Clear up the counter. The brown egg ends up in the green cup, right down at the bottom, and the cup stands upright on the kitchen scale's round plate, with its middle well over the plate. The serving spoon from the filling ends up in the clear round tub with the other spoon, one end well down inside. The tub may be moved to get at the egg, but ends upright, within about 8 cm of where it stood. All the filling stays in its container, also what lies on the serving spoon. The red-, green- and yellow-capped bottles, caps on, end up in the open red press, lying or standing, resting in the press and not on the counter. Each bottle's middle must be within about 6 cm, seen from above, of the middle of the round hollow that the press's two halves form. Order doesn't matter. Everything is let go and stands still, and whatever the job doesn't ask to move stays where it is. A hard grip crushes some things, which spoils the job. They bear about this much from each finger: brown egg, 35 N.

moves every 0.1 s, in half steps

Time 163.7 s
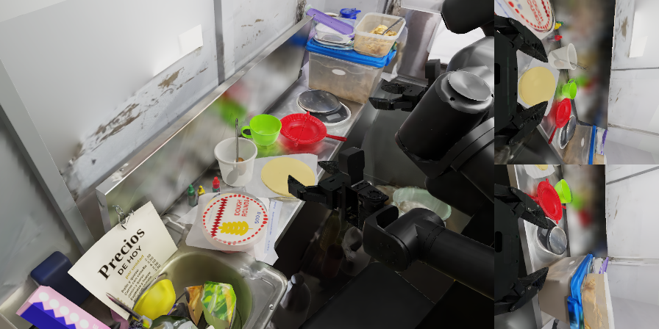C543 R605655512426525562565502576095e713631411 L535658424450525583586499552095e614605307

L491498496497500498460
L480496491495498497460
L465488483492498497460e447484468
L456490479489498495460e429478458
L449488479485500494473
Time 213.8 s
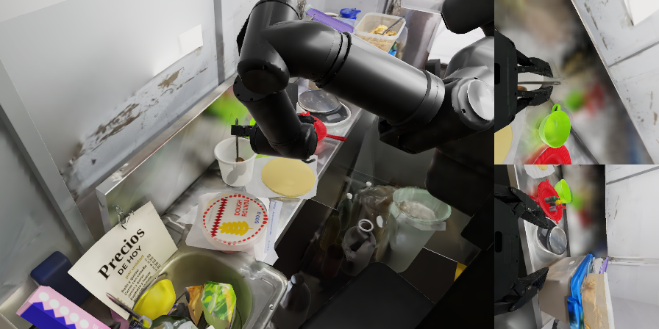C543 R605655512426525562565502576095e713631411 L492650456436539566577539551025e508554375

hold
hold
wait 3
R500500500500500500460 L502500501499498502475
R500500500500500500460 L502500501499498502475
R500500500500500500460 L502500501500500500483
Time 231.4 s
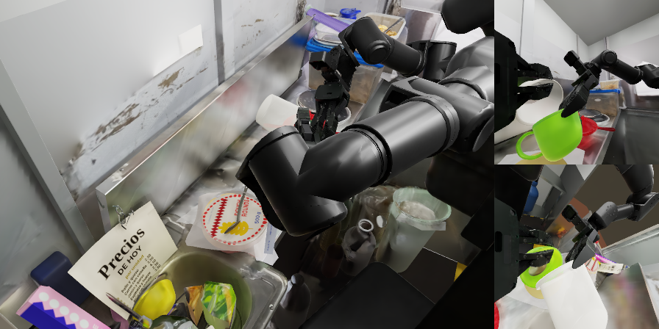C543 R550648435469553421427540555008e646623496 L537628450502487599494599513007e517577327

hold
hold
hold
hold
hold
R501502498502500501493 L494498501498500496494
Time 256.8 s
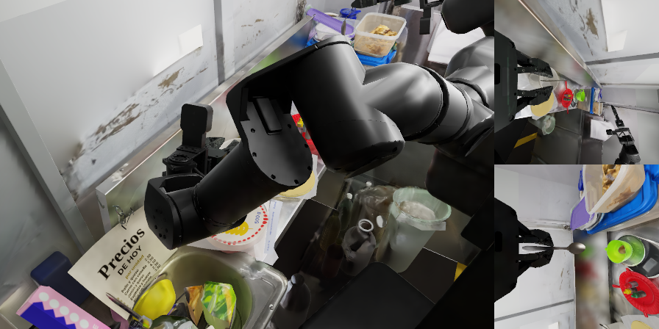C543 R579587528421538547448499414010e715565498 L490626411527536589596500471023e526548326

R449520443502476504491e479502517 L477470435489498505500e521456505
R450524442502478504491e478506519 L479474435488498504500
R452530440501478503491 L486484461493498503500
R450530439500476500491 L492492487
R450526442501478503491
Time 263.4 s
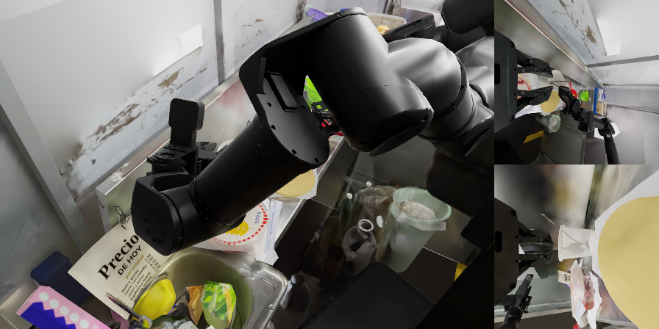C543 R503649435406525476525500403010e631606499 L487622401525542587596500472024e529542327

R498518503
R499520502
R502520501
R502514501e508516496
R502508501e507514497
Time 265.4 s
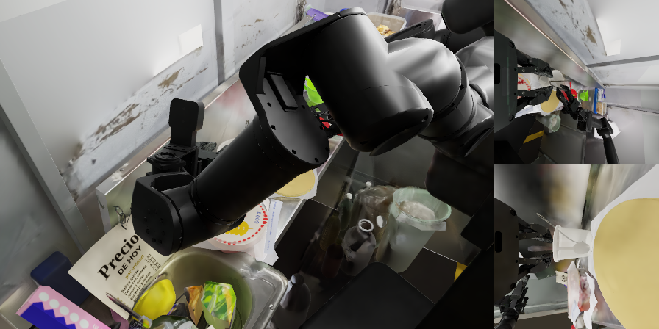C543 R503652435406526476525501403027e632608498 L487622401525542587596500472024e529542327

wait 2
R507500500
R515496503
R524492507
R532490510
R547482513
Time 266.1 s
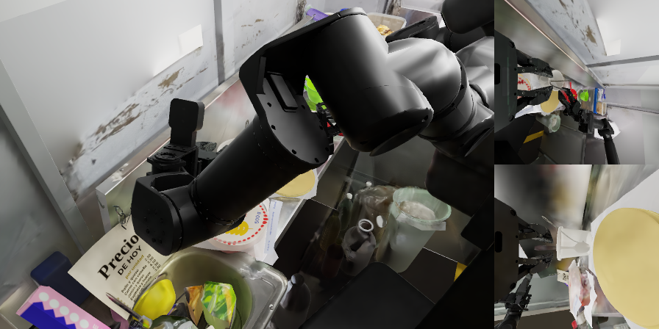C543 R509649436407526475526500403027e636607501 L487622401525542587596500472024e529542327

R559474516e554490530
R563464521e561486532
R562456523
R561464528501504496500
R561474532501506491500
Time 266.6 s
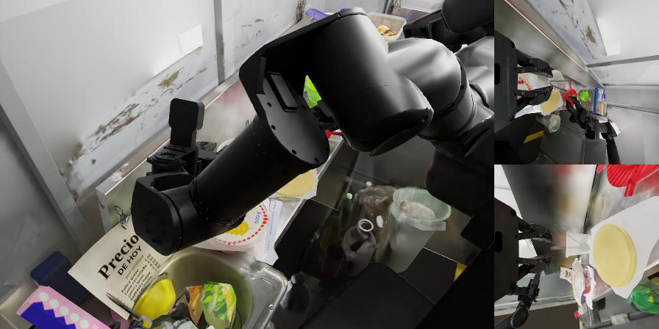C543 R525642441407529477524500403027e649601508 L487622401525542587596500472024e529542327

R560488536500508486500
R561502542501510481500
R557510544503510478500
R554516545503510478500
R551516545503510478500
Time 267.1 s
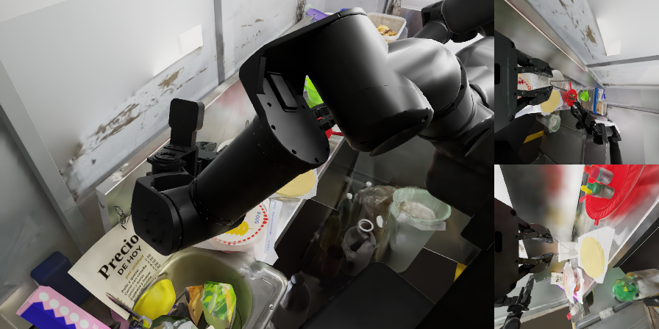C543 R540646450413547484516496401027e660593513 L487622401525542587596500472024e529542327

R553520546501510477500
R550516547501512477500e537480506
R550518547501512477500e534484504
R551518542501510477500
R551522545503510475500
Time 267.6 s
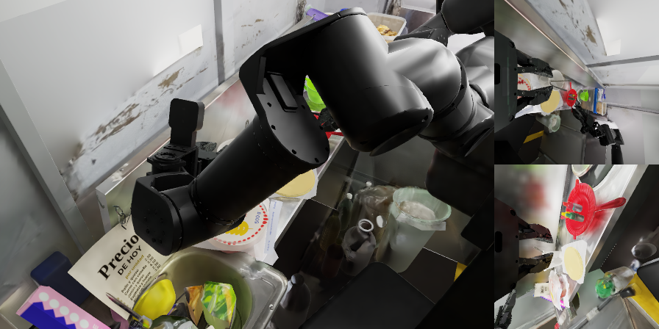C543 R554653460426567492506494400027e668587515 L487622401525542587596500472024e529542327

R550518547503512478500
R550518547503512478500
R553522544503510475500
R553524546503510475500
R551524550503512475500e517492500
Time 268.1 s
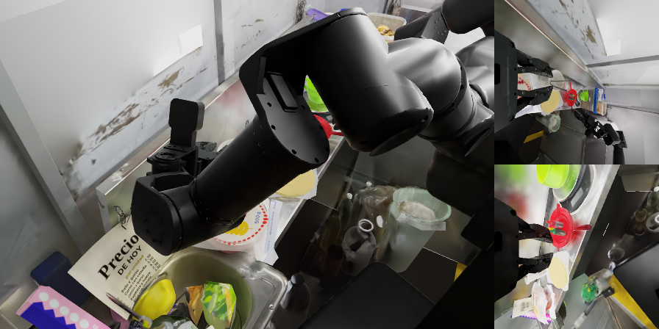C543 R569659471442582499496496400027e673582515 L487622401525542587596500472024e529542327

R551524550503512475500e514496500
R544520542502512480500
R539518539502510482500
R532516532501508484500
R517508521501504491500
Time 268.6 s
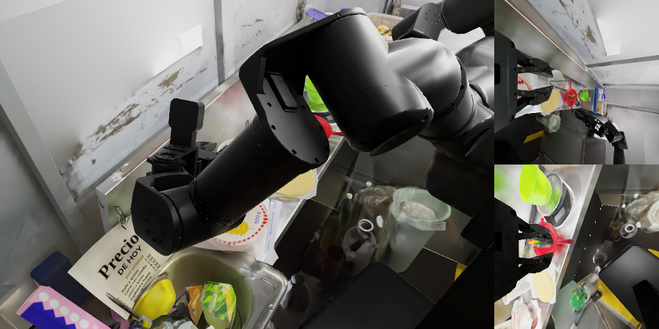C543 R579663479457590504487498401027e674580515 L487622401525542587596500472024e529542327

R513506516502504494500
R517510514500504493500
R517510517500504493500
R514508515500504493500
R513506514502504494500
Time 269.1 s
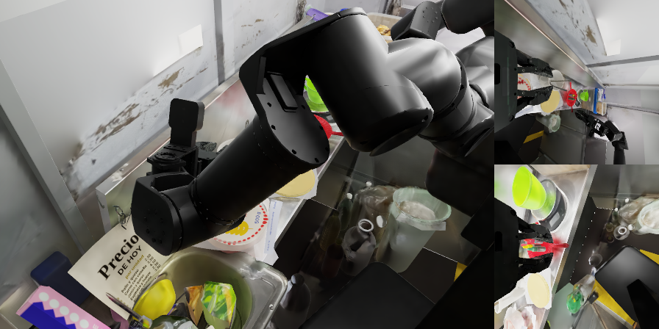C543 R583665482463593505484499401027e675579515 L487622401525542587596500472024e529542327

R511506512502502494500
R510506510501502496500
R509506511501502496500
R507504507
R502502508
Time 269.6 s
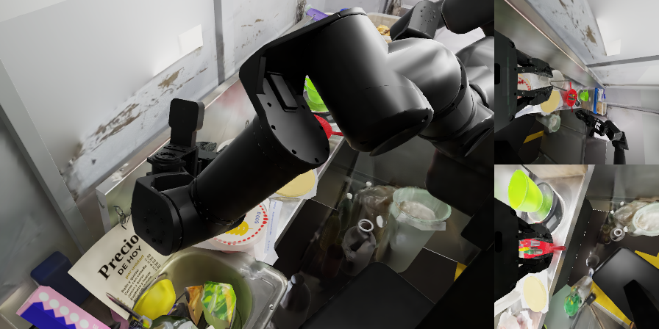C543 R585666483466594506483500401027e675579515 L487622401525542587596500472024e529542327

R499502504
hold
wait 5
R496520499500500500505
R493536500500500500505
R497538493
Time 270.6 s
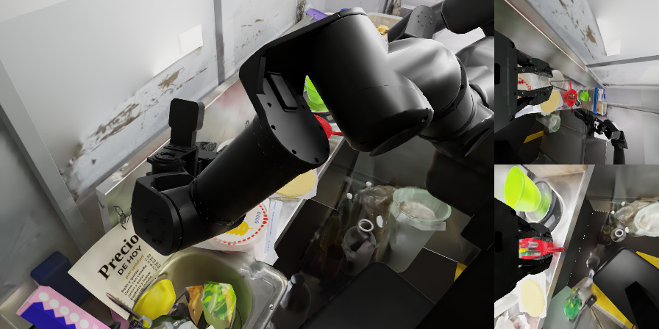C543 R584670484466594507483501401031e674581515 L487622401525542587596500472024e529542327

R497532493
R496526495
R498524496
R499520497
R499518497
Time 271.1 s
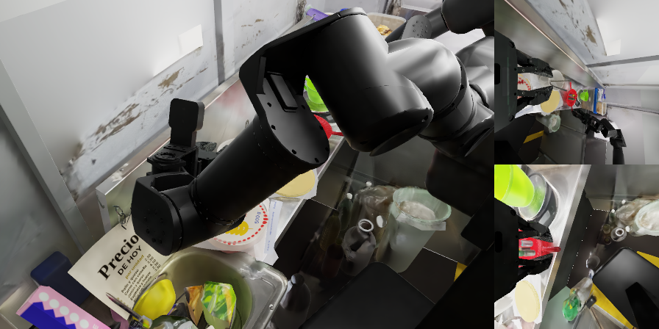C543 R583676484466594506483500401032e672584515 L487622401525542587596500472024e529542327

R498516496
R498516496
R498514496
R499510497
R501504498
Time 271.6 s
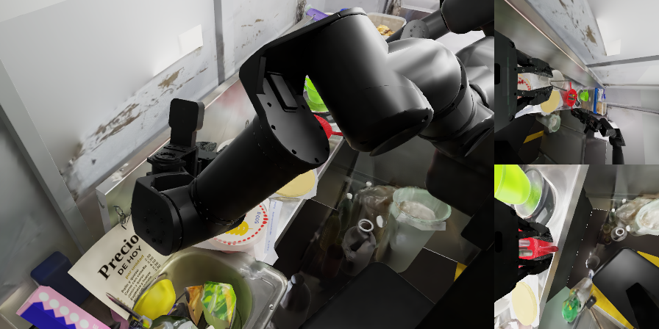C543 R582679484466594506483500401032e671585515 L487622401525542587596500472024e529542327

hold
hold
hold
R501502498500500500468
R501500498500500500468
R501500498500500500477
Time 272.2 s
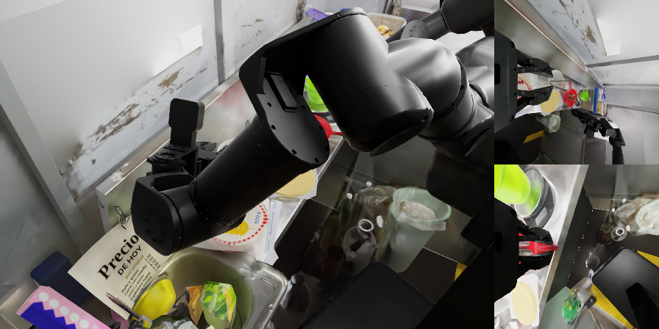C543 R582679484466594506483500401017e671585515 L487622401525542587596500472024e529542327

R501500498500500500484
R501500498500500500484
R501500498500500500484
R499500497500502500490
R497500498
R493500495500504500490
R492500494500506500490
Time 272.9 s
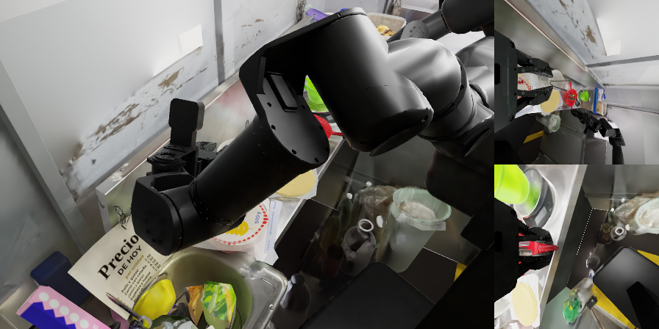C543 R582679483466594507481500402017e670586515 L487622401525542587596500472024e529542327

R487500491500508500490
R484500489500512500490
R487500491500508500490
R488498492500506500490
R486498493500508500490
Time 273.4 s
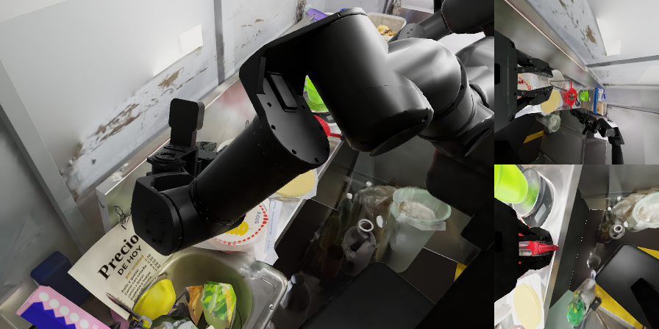C543 R580679481468594509473500404017e667588514 L487622401525542587596500472024e529542327

R486498493499506502490
R486498493499506502490
R485498494500510500490
R484498491500508500490
R489498495
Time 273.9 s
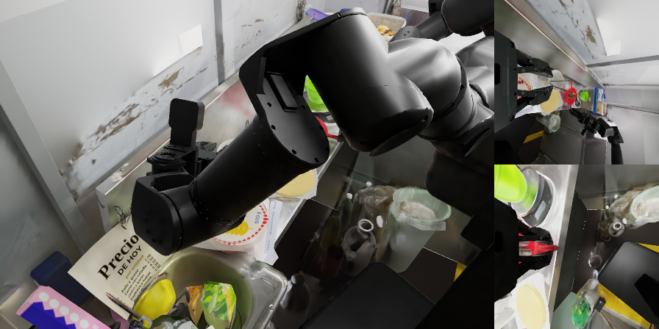C543 R577679479468594511468500405017e664589514 L487622401525542587596500472024e529542327

R494498498
R496498502
R496498502
R496498502
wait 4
R500500500500500500524
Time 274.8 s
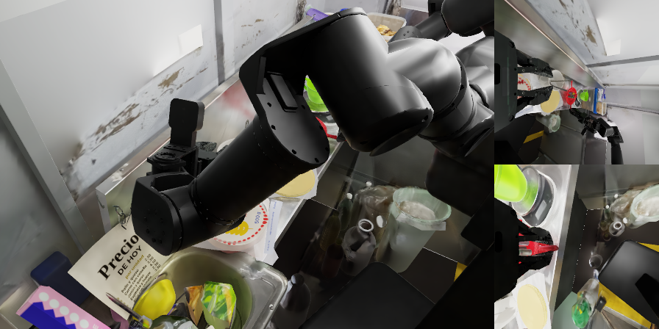C543 R577679479468594511467500405018e664589514 L487622401525542587596500472024e529542327

R500500500500500500524
R500500500500500500520
R502500501500500500509
hold
hold
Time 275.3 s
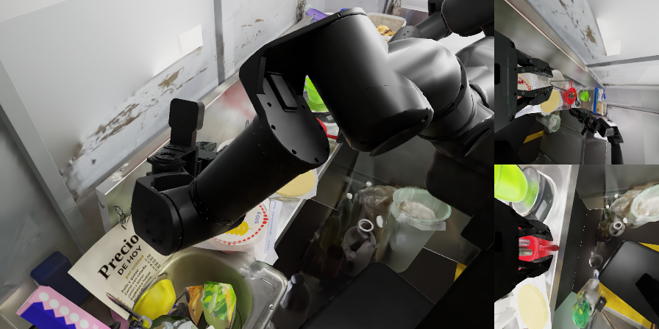C543 R576679479468594511467500405040e664589514 L487622401525542587596500472024e529542327

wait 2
R508480496
R516460494
R527432497
R537416499
R551404504
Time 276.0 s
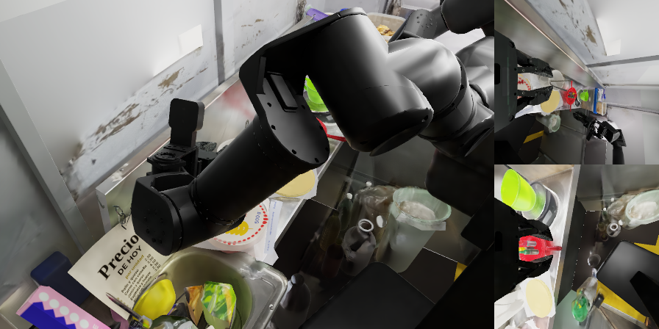C543 R584665478469594510468499405040e671583515 L487622401525542587596500472024e529542327

R560400508
R535438509
R506476509e518500498
Re503510499
hold
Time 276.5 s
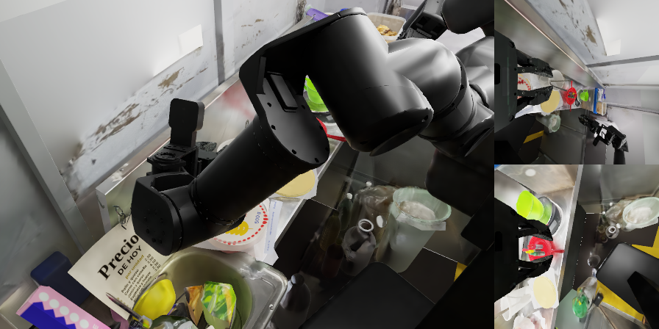C543 R590655479468594511468500405040e679579514 L487622401525542587596500472024e529542327

hold
hold
hold
hold
hold
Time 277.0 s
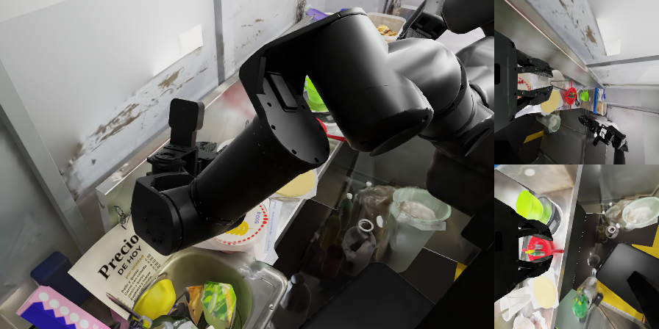C543 R590655479468594511467500405040e679579514 L487622401525542587596500472024e529542327

hold
hold
hold
hold
hold
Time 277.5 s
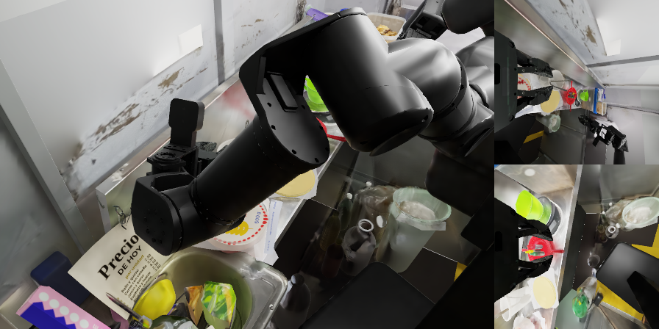C543 R590655479468594511467500405040e679579514 L487622401525542587596500472024e529542327

hold
hold
hold
hold
hold
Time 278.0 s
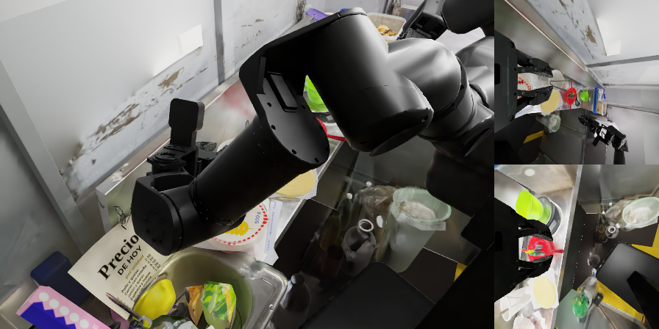C543 R590655479468594511467500405040e679579514 L487622401525542587596500472024e529542327

done
